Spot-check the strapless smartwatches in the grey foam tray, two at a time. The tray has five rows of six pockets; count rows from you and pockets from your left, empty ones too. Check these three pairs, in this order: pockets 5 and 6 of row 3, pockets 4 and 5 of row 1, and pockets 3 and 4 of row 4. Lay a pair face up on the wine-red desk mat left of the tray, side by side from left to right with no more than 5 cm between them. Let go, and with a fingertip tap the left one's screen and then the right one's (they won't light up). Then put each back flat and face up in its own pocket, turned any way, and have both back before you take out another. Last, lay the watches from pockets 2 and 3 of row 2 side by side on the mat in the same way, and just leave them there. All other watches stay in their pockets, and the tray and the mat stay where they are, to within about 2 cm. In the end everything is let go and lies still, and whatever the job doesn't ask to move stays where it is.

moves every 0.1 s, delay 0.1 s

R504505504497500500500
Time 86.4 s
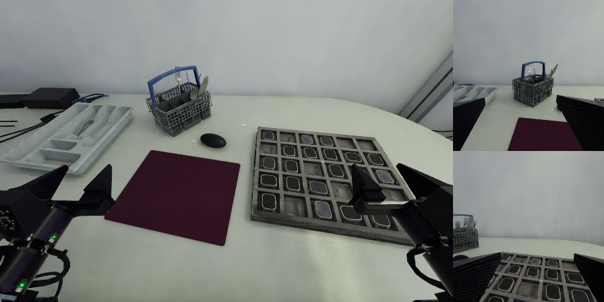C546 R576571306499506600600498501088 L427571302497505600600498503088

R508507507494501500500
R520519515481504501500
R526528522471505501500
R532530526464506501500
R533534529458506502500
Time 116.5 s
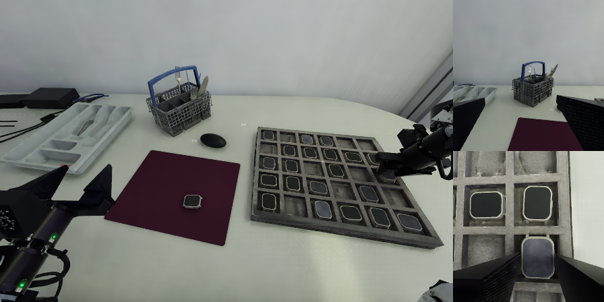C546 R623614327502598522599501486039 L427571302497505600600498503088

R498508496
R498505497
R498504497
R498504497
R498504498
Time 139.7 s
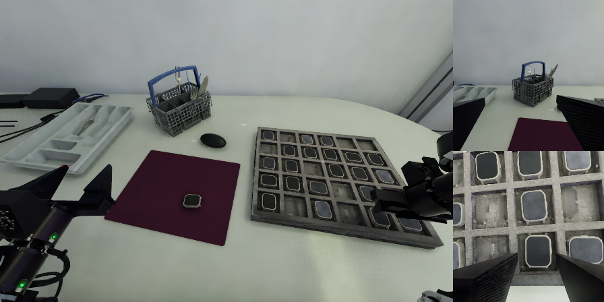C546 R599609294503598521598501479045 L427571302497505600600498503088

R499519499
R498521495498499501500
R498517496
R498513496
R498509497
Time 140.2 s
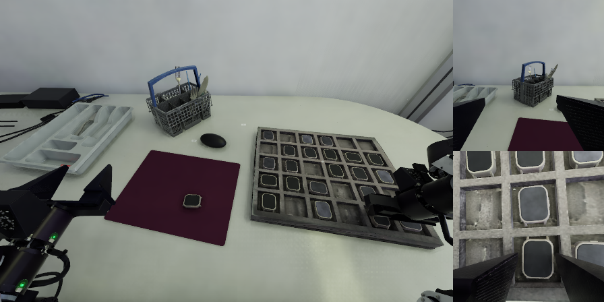C546 R600615295503598522598501481045 L427571302497505600600498503088

R498506497
R498503498499500500483
R498500498499500500483
R499500498499500500490
R499500499500500500491
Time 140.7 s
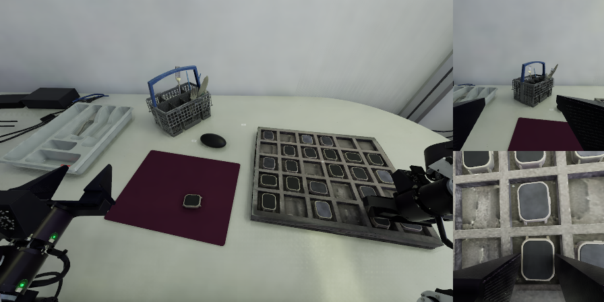C546 R600617295503598521598501481039 L427571302497505600600498503088

R499501499499500500491
hold
R499501499
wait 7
R499496499
R500491499
R501486500
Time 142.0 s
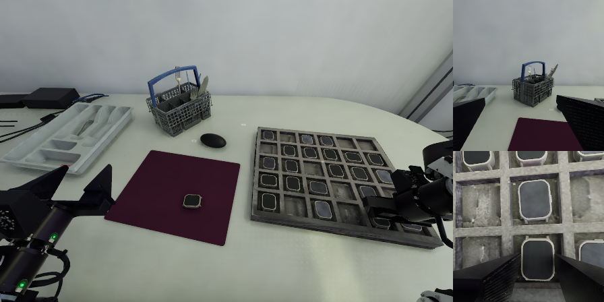C546 R599617294503598519598501481039 L427571302497505600600498503088

R502482503
R493476505503498499490
R483472507503494499490
R461477510503485499490
R444485512504479499490
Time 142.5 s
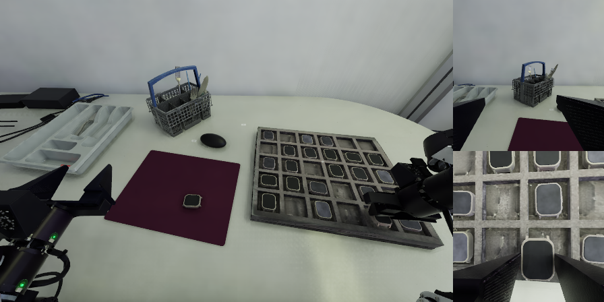C546 R593609294500598518599502488039 L427571302497505600600498503088

R432493511503473499490
R430496510502470499490
R428498510501467500490
R428498512501465500490
R428498513502464500490
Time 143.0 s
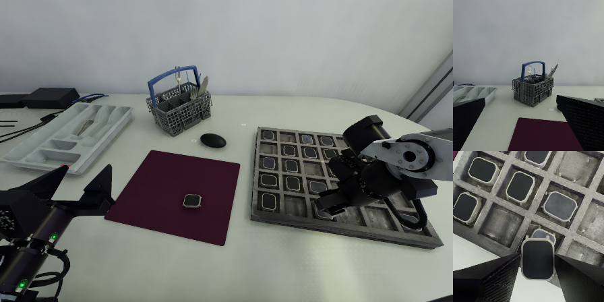C546 R561606297491598517593502536039 L427571302497505600600498503088

R427498514502464500490
R426498514502464501490
R425498514501464501490
R425498514501466501490
R425498514501467501490
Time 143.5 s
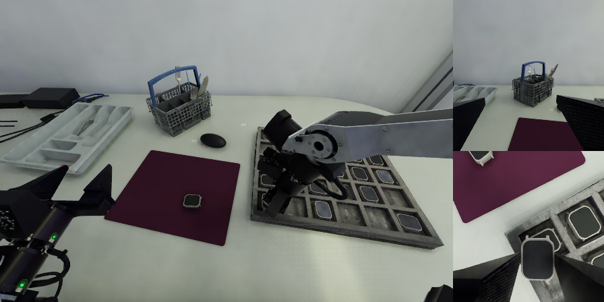C546 R527606302483598510555501584039 L427571302497505600600498503088

R426503513501470501490
R426508513501473502490
R442518511500479501490
R457526509500485501490
R478527506500491500490
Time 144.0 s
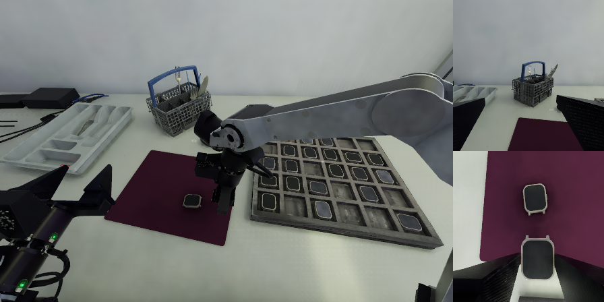C546 R496611306480598501511502599039 L427571302497505600600498503088

R488523505501495501490
R495516504
R497512504
R499508502
R500505502
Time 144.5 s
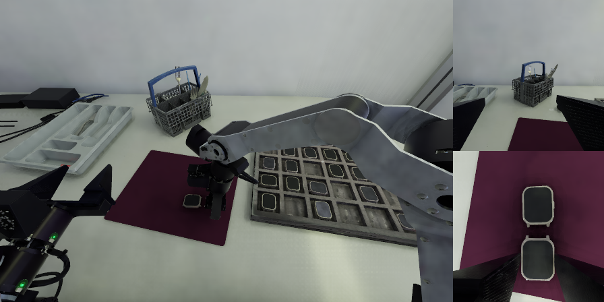C546 R492620308480598500504501600039 L427571302497505600600498503088

R500502502
R500501502
R500501502
R500500502
R500500502
R500500502
R500500502
hold
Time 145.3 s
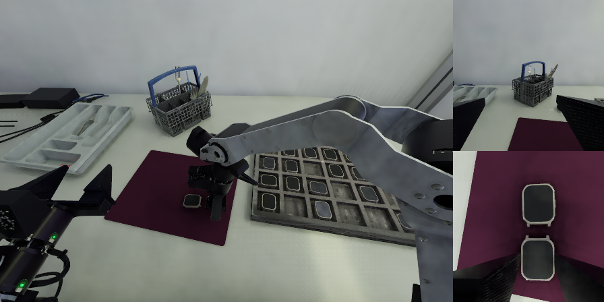C546 R492621308480598500504501600039 L427571302497505600600498503088

hold
hold
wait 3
R500500501500500500515
R500499501500500500515
R501492500499500499510
